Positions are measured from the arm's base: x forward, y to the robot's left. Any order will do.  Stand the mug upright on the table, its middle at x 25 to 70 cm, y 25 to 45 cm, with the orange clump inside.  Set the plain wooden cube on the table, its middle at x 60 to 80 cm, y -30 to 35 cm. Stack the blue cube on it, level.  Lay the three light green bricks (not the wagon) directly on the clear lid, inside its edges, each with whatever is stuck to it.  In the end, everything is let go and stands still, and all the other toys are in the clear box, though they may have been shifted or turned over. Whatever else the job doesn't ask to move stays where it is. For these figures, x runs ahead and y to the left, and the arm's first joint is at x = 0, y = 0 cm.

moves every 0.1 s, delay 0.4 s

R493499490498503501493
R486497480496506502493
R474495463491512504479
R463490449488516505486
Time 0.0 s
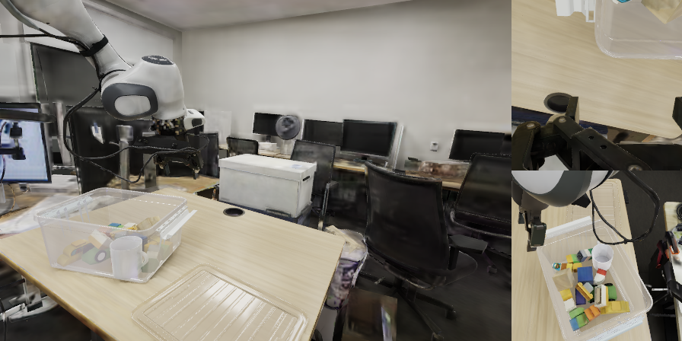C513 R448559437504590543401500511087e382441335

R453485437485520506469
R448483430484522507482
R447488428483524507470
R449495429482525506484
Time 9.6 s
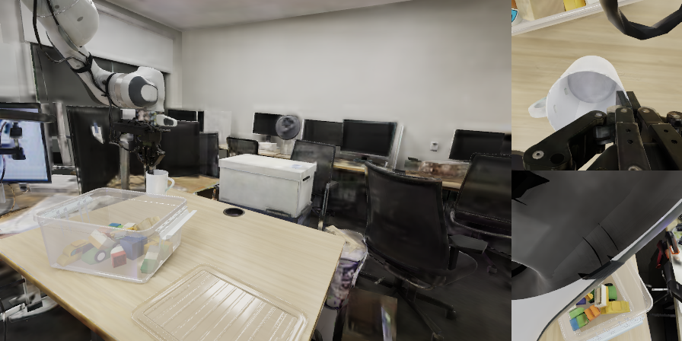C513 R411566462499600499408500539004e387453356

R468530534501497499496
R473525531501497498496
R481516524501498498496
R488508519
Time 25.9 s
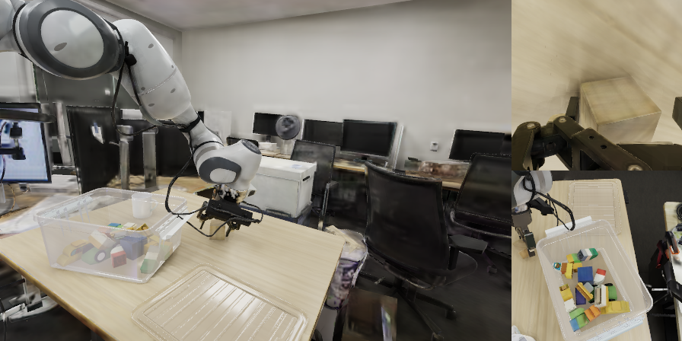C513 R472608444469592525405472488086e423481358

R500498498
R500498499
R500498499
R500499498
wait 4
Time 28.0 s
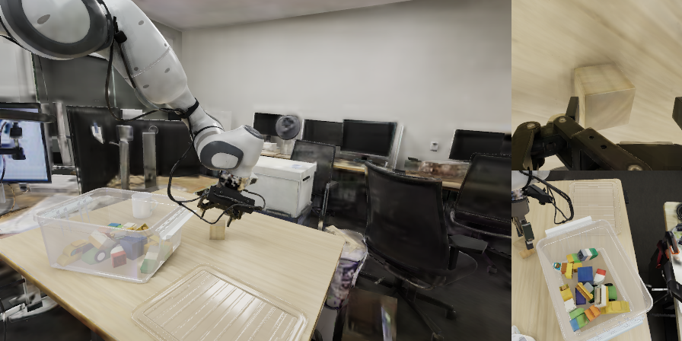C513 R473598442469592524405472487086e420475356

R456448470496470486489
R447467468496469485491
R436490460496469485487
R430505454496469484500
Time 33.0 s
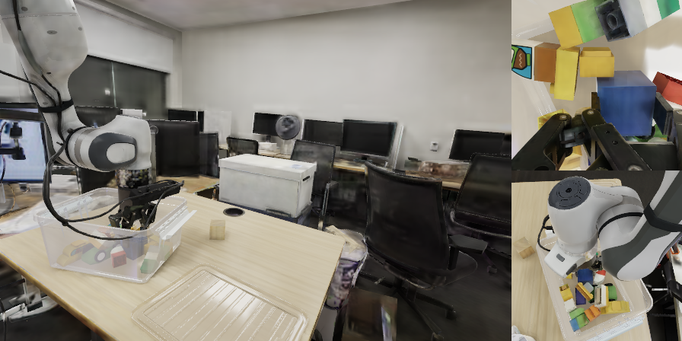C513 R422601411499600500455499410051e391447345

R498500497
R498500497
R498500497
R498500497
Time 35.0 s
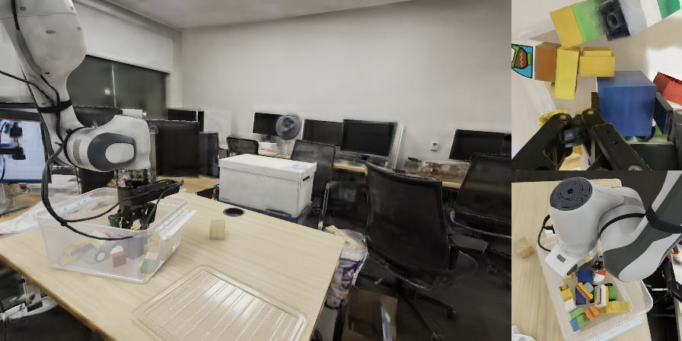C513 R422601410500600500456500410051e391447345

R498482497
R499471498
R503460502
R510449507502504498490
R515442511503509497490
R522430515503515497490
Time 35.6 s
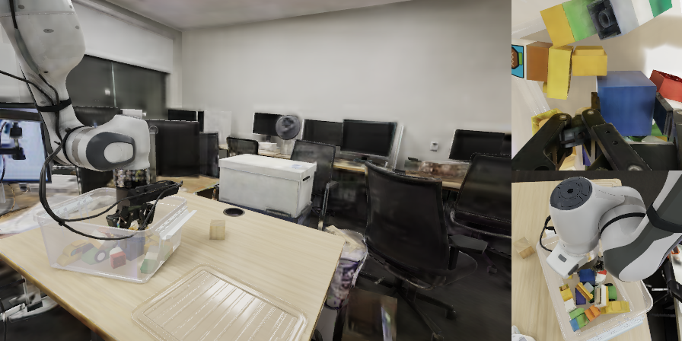C513 R421600409498600498455498411051e390446344

R527421520503519497490
R535415527502524497490
R541412533502527498490
R554424543502528498490
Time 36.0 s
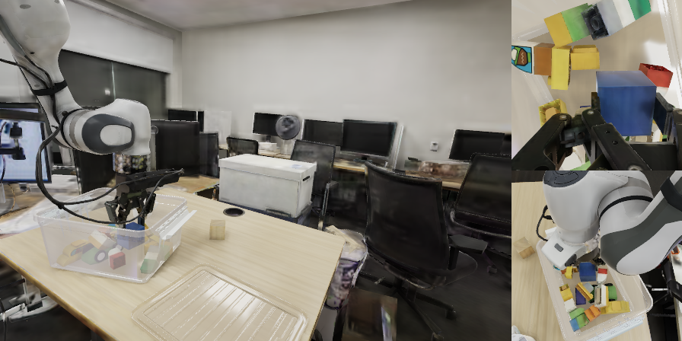C513 R422590408497600498451497413051e384442337

R566438550503529499490
R577464557502529499490
R586487562501529499490
R586513563500528500490
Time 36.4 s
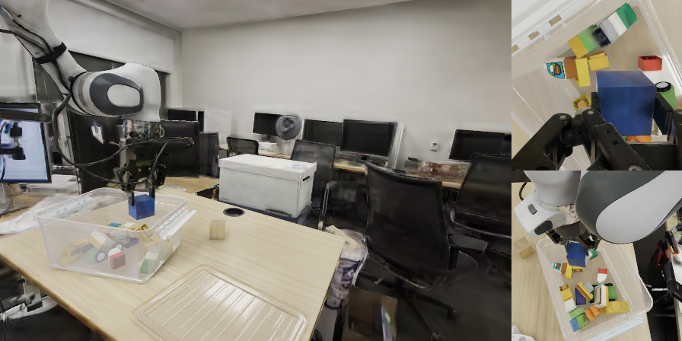C513 R430567412499600498432498426051e378439330

R585531561499526499490
R579545558499524498490
R574552554498523497490
R564552547498521496490
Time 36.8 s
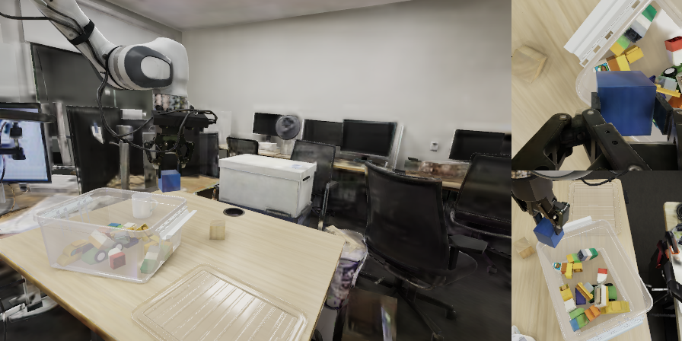C513 R446554423498600501414499449051e384441333

R556551541498519495490
R543540531498515495490
R534530523499511494490
R526515518499507493490
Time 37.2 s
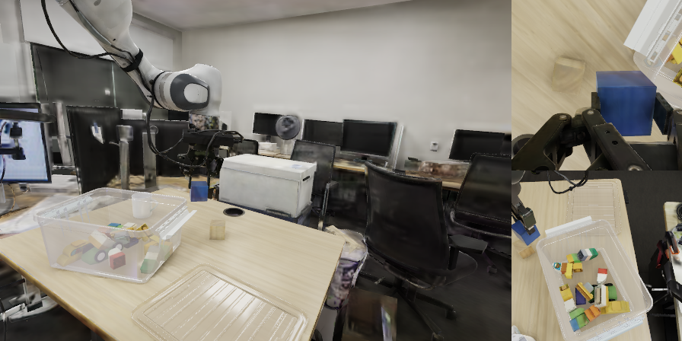C513 R463567436495600501404496471051e400453348

R522504515500504493490
R519497513500502493490
R518495513500502493490
R518496511500501493490
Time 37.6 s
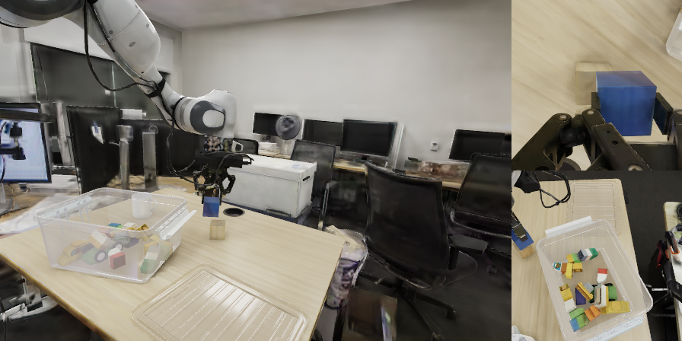C513 R471580441494600500401494486051e408464356

R517497511500501493490
R515499510500501494490
R510502507500500496490
R506504504
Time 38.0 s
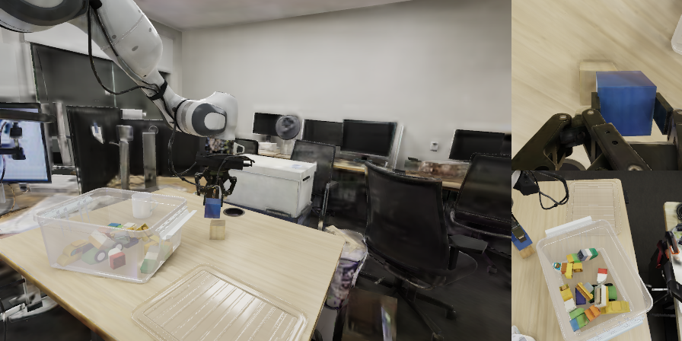C513 R472581442494600500401494488051e409465357

R504504501
R502502500
hold
R499498499
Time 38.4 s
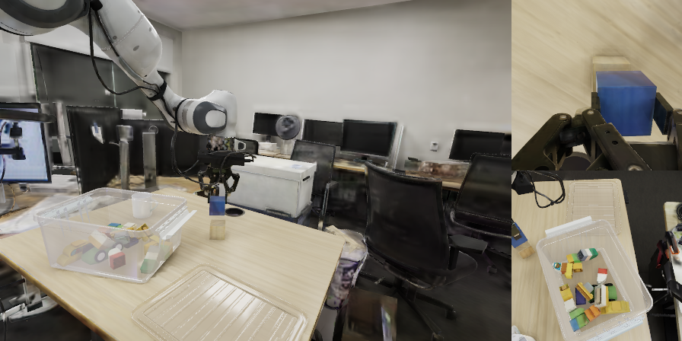C513 R475580444500600500401500489051e408466359

R499497499
R498498499
R498498498
R498498498
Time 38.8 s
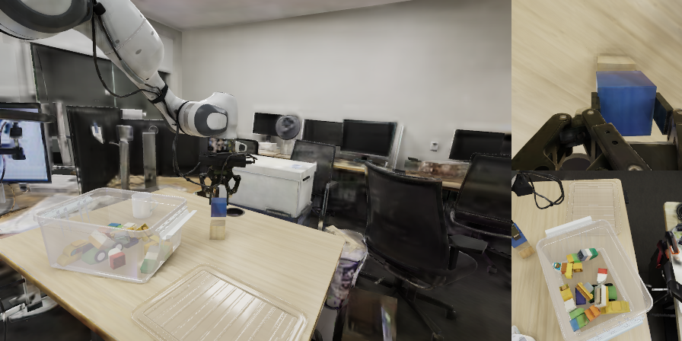C513 R476581445500600500401500488051e409467359

R498498498
R498498498
R498498498
R501505501500501501490
R503512504500503501490
R503516504500503501490
R503519504
R504520505
R505519505
R503518503
R501517501
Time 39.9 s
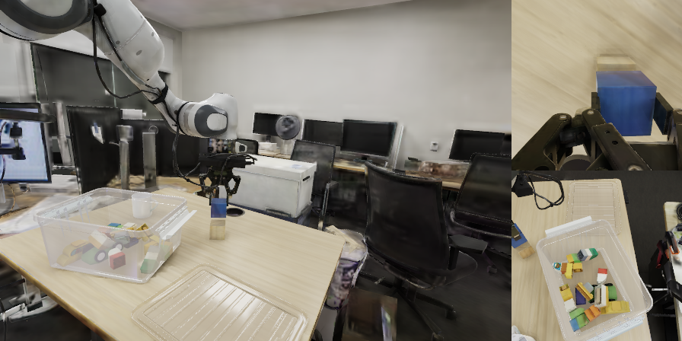C513 R476582445500600500401500490051e409467360

R501513501
R501510501
R501507501
R501506501
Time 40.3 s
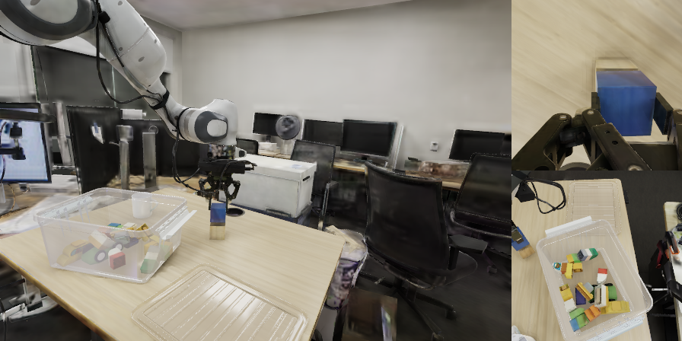C513 R476586445499600500400499490051e410469361

R501506500500501500519
R500505500500501500519
R500503500500501500519
R500501501500500500513
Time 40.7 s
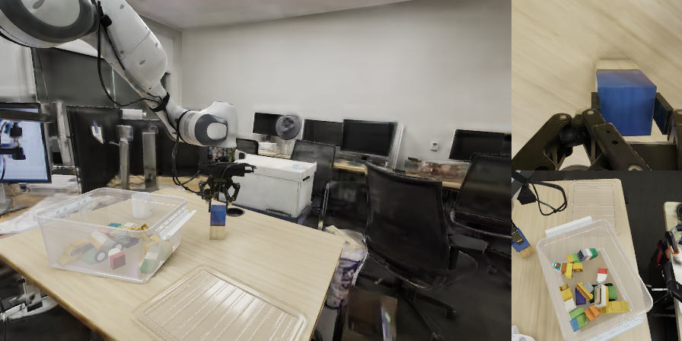C513 R476588445500600500400500490051e410470361

hold
hold
hold
hold
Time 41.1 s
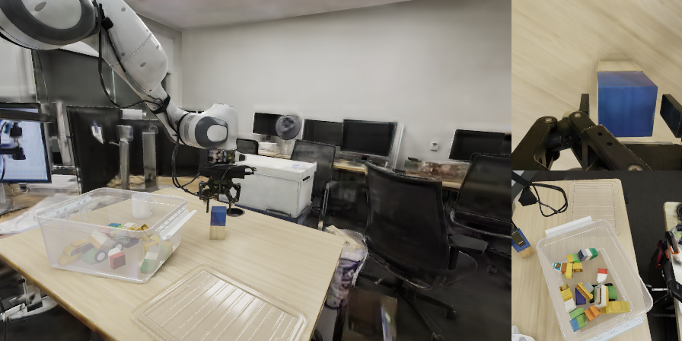C513 R476589445500600500400500491068e411470361

hold
hold
hold
hold
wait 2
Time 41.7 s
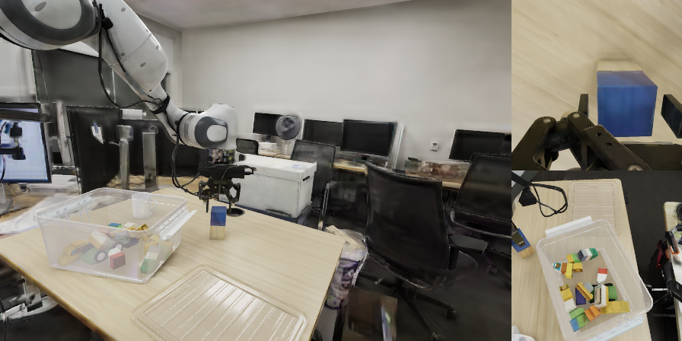C513 R476589445500600500400500491070e411470361

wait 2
R497490497
R495480494
R491466493
R487454491
R475440487499501502495
R463431483499502503495
R445439482499502504488
R431450481499503504493
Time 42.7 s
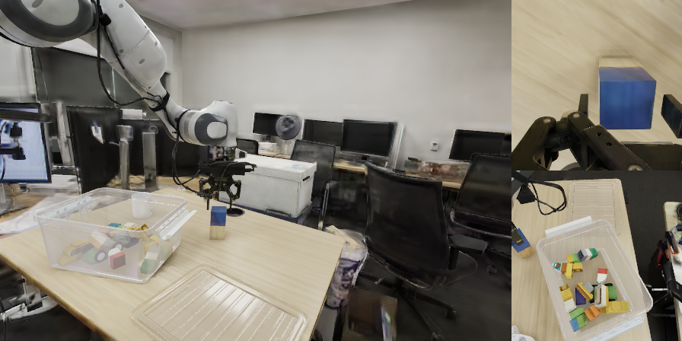C513 R477585445501600501400501491070e409468360

R415471476499503504484
R405487470498503503491
R399497463498503503485
R399500460500503502493
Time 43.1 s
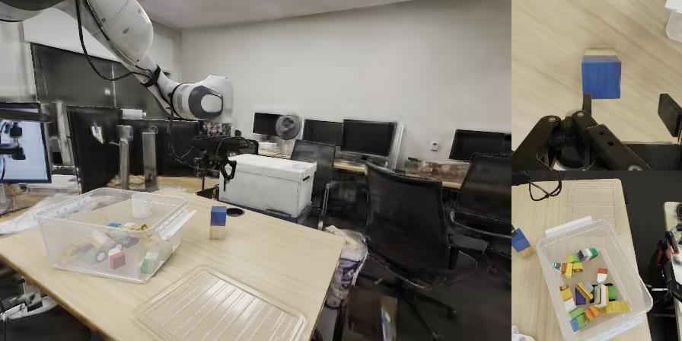C513 R472570445500600501400500491064e404461356

R404506460501503502494
R409511460501503501500
R420521463501503501500
R429529467
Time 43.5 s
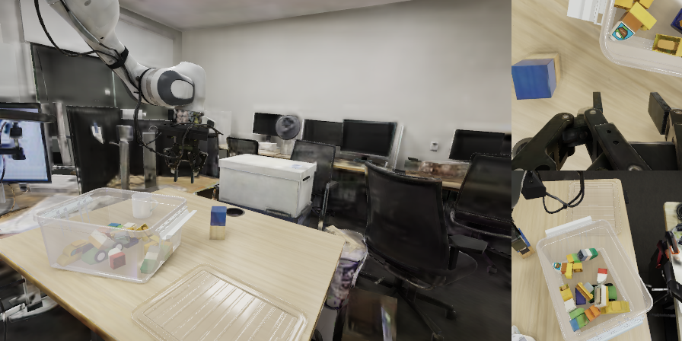C513 R448563442496600499400495493048e393450349

R439540471500503501500
R446547475
R453550478500503501500
R456551481
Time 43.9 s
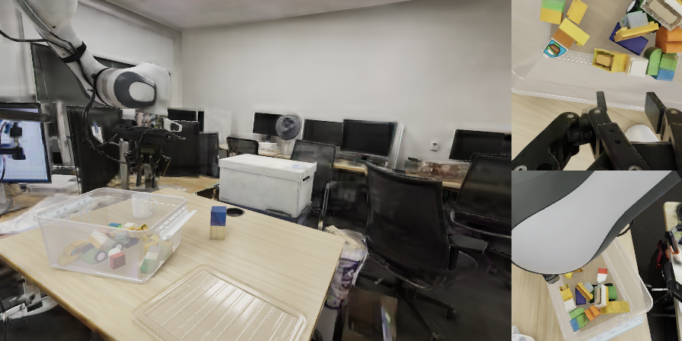C513 R418567433492600499400492495042e382443341

R464543482
R471535483501502501500
R481520487
R489509491
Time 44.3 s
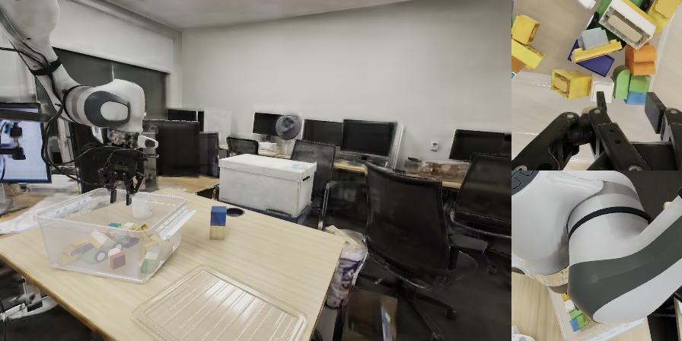C513 R403581426491600499400491497042e379442341

R494501494
R495499496
R495499496
R495499496
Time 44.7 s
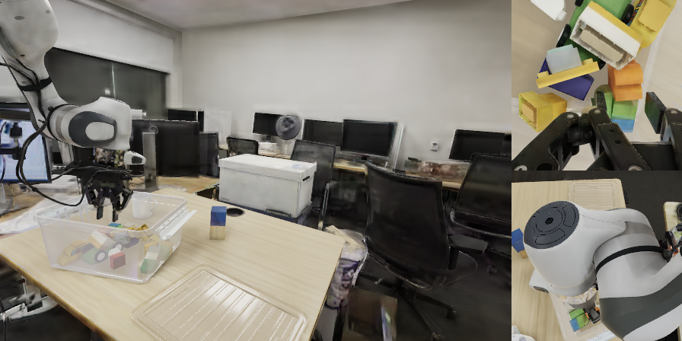C513 R395591423490600498400490498042e379444345

R495499495
R496498495
R499497496
R501496497
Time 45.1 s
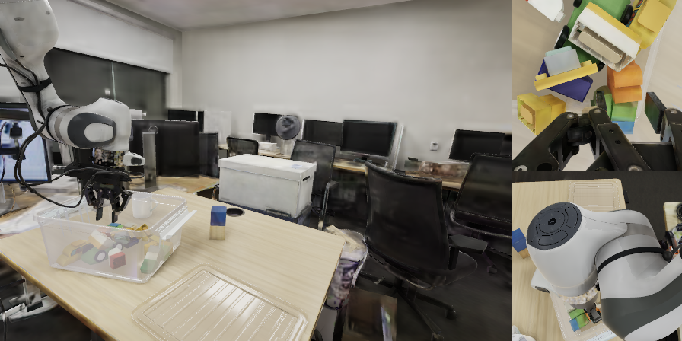C513 R395592423490600499401490498042e379444345

R502496498
R502497499
hold
hold
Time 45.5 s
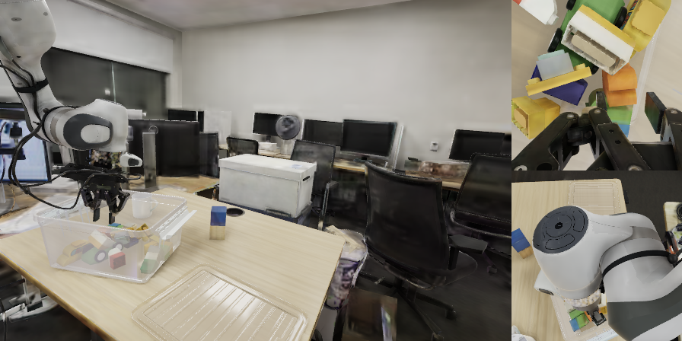C513 R394592422490600499400490499042e379444344

hold
hold
R497506501499498501500
R496512502499496500500
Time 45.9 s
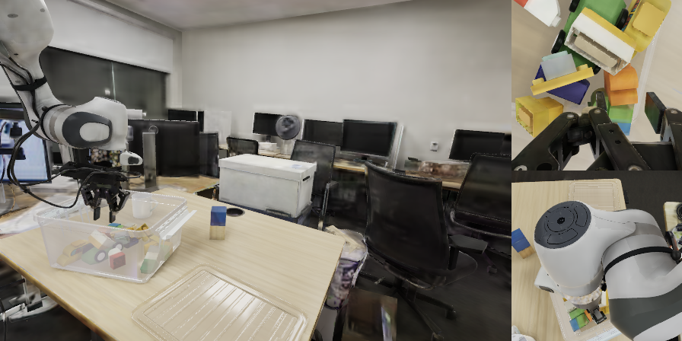C513 R394591421491600500400491499042e379443343

R495517502499494500500
R495522502500493500500
R497525503500494500500
R499525503500495500500
R500524503500496500500
R501523504500496499500
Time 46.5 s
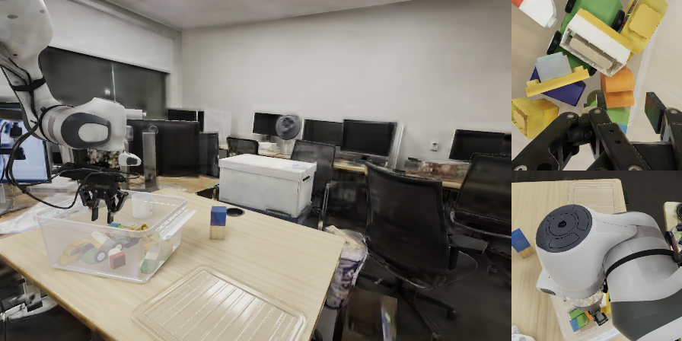C513 R393592421490600499400490498042e379444344

R501522503500497499500
R501521502500496499500
R502517502500496499500
R502514502500496499500
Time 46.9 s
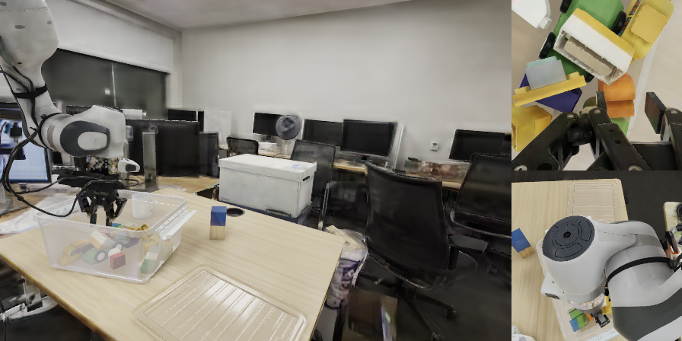C513 R392597420489599499401489496042e381446347

R503510503500496498500
R503508503500497498500
R503508503500497498500
R503508503500496498500
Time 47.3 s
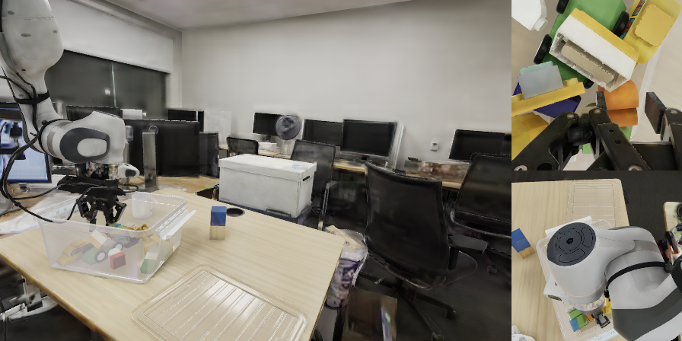C513 R391601420489599499401489496042e382447349

R503508503499497499500
R502506502
R502504503
R502501505
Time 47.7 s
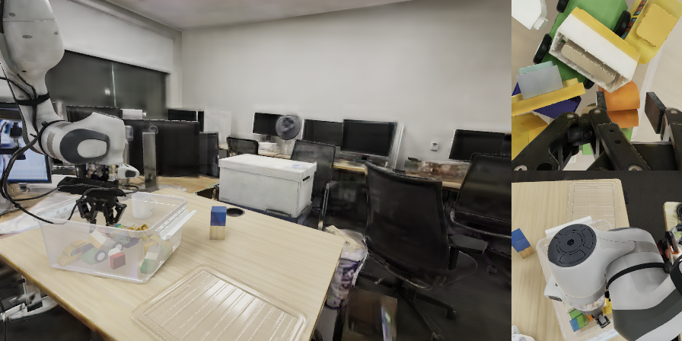C513 R391601420489599500401489495042e382447350

R502499505
R501499503
hold
hold
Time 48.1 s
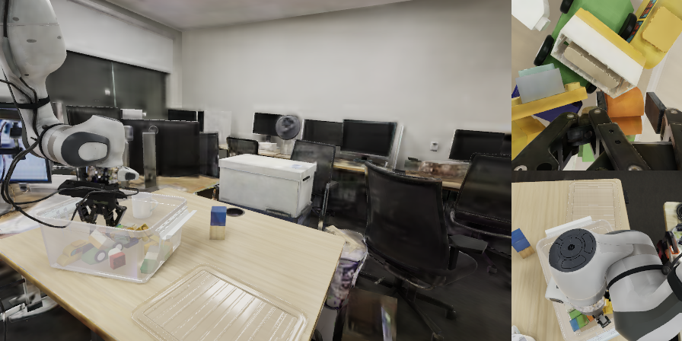C513 R392603420490599498401490493042e382448351

R499499498
R499499498
R499499498
R499499498
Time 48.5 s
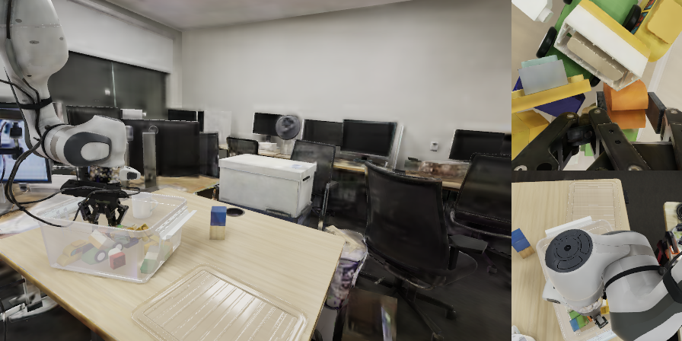C513 R392603421490600499401490493042e383449352

hold
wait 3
R500499500501500500460
R500499500501500500460
R500499500501500500460
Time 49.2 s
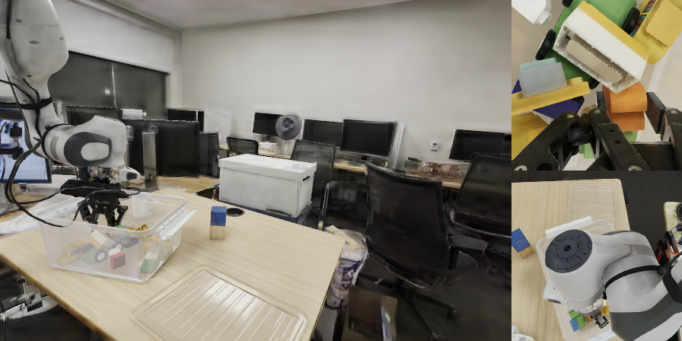C513 R392603421490599498401490493042e383449352

R500499500501500500466
R500499500501500500466
R500499500501500500466
hold
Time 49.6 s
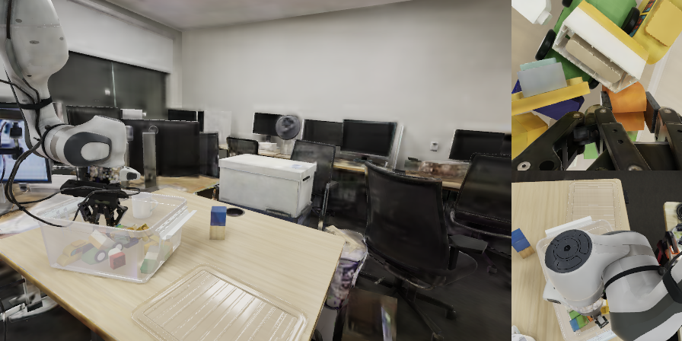C513 R392603421490599498401490493034e383449352

hold
hold
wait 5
R499499498
R499499498
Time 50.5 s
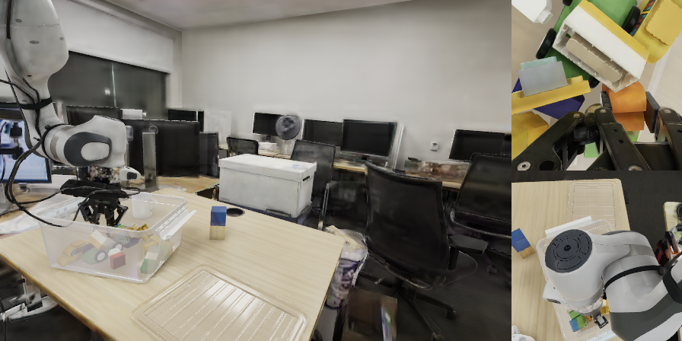C513 R392603421490600499401490493034e383449352

R499499498
hold
hold
hold
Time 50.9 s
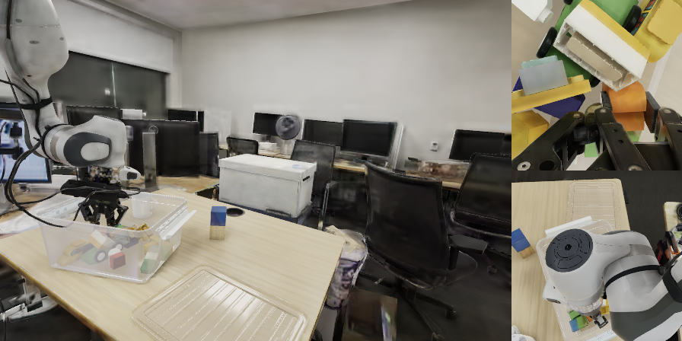C513 R392603421490600499401490492034e383449352

hold
hold
hold
hold
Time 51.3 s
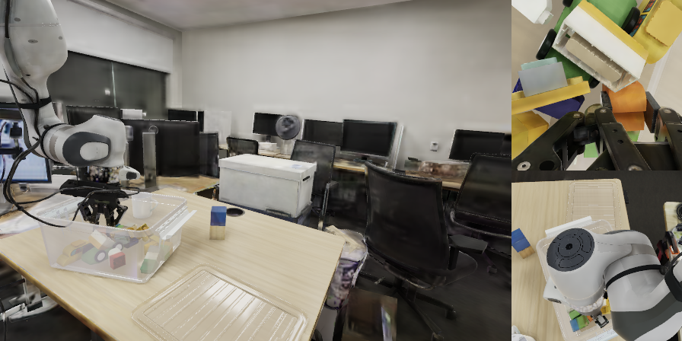C513 R392603421490600499401490492034e383448351

R499495499
R498489497
R498483497
R498479497
R498475498
R499473500
R499472502
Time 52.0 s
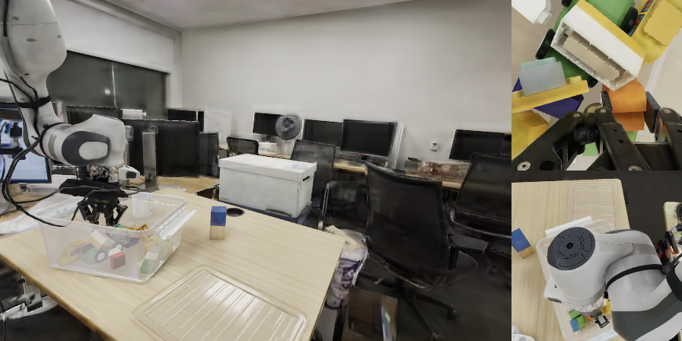C513 R392602421490599500401490493033e382448351

R500472503
R500466504
R500459505498500499490
R501442507
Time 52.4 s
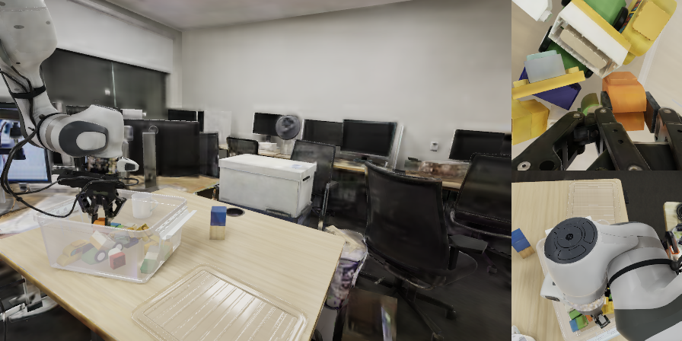C513 R391595421490600500401490493033e380445346

R501426510499501498490
R503417522499501497490
R503413533500502497490
R506436558499502496490
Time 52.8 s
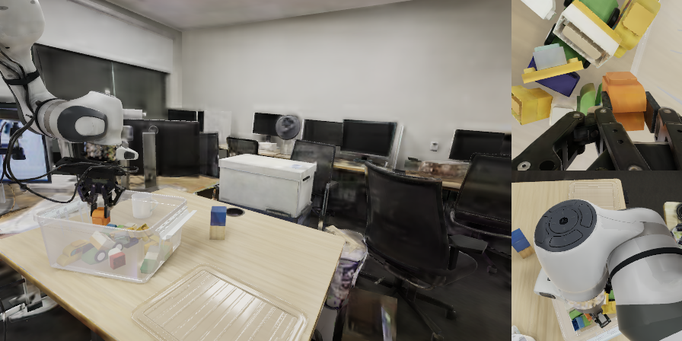C513 R391586422491600500401491492033e376442339

R510461578499502496490
R514495589497502496490
R517522595496502497490
R518546593495502498490
